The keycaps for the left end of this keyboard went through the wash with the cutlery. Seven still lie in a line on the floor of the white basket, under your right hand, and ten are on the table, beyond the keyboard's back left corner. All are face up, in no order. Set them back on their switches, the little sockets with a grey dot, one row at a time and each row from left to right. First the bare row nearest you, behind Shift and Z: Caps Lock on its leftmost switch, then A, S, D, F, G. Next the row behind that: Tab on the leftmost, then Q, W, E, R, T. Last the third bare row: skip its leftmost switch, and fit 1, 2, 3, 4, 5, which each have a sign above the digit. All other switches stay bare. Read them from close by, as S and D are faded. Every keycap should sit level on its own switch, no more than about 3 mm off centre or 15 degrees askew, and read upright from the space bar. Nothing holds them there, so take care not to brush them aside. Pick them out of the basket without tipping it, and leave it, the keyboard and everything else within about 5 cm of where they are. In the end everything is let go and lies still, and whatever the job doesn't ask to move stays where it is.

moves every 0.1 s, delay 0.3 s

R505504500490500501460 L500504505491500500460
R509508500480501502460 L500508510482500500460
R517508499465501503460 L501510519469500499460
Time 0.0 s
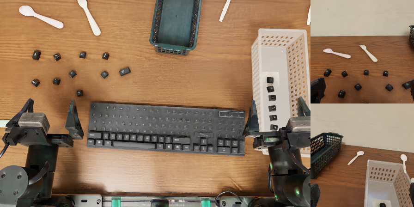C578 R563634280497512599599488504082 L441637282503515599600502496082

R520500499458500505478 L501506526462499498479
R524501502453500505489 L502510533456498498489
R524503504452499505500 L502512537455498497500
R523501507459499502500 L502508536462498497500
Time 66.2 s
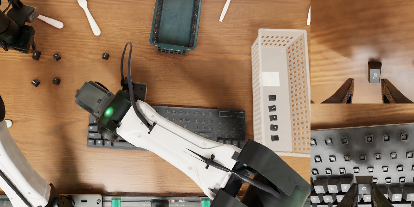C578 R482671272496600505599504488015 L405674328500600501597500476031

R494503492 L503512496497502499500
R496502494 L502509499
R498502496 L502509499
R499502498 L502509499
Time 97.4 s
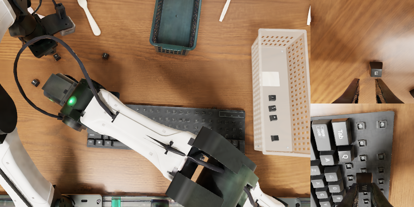C578 R468670278501600507512493599014 L422673327500600503558502419019

hold
hold
R500502499499499498500 L501504498499500500513
R500505497498497497500 L502506497498501500513
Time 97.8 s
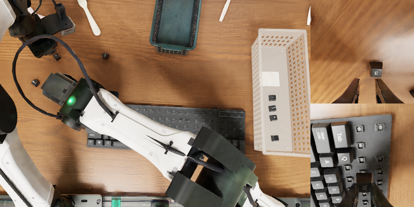C578 R468669278500600508512492599014 L422673327500600503558502419019

R500509493498496497500 L503511494497501500507
R502512489498496496500 L504515493496501500500
R501511487498497496500 L505515492496501500500
R502511487498498496500 L505513495497501500500
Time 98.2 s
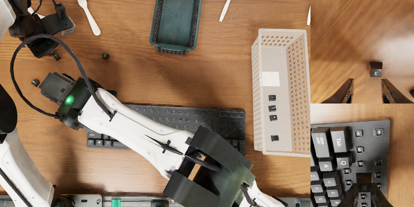C578 R466670278500600508511492599014 L422673327500600502558501419031

R503509490498499497500 L504508498
R504507491498500497500 L503505500
R504507492497500497500 L502503500
R504507492497500498500 L503503500
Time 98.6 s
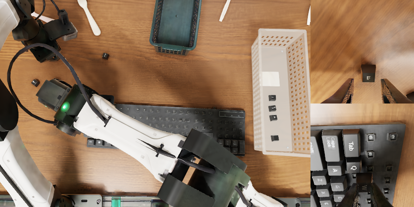C578 R466672276502600508507491599014 L422677324501600498558498419031

R504507493497501498500 L503503501
R504507493497501498500 L503502501
R504507493497501498500 L501502500
R504507493497501498500 L501502500
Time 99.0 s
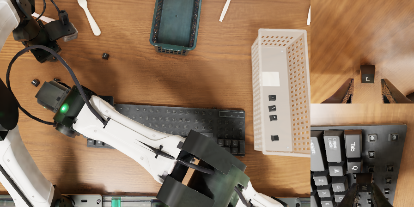C578 R465672276502600509507491599014 L422677324501600498558498419031

R504507493497501498500
R503507494498500498500
R503506494
R503502498
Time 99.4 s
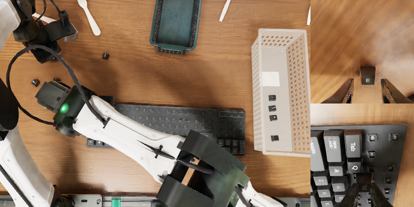C578 R465673275503600508507492599014 L422678324501600498558498419031

R502498501
R501497503
R501496503
R501497503
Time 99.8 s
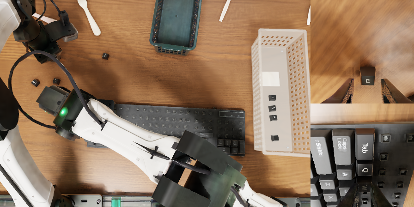C578 R466674273505600506507493600014 L422678324501600498558498419031

R501497503
R501497502
R501497502
R500496501
R500496501
R499496501
R499496501
R499496501
R499496502
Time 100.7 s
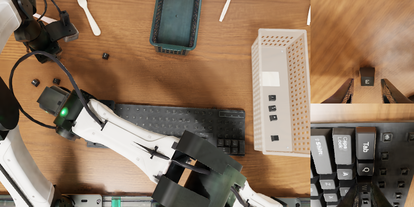C578 R466675273505600506507494600014 L422678324500600498558498419031

R499496502
R499496501
R498496501
R499496501
R499497501
R499497501
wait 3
R499500500500500500514 L500500500500500500479
R499500500500500500506 L500499500500500500479
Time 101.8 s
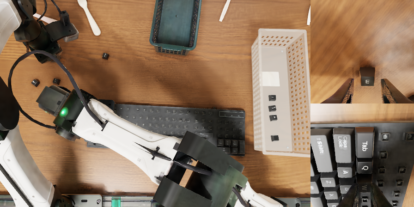C578 R466674273504600506507493600014 L422678324500600498558498419031

L500499500500500500489
hold
hold
hold
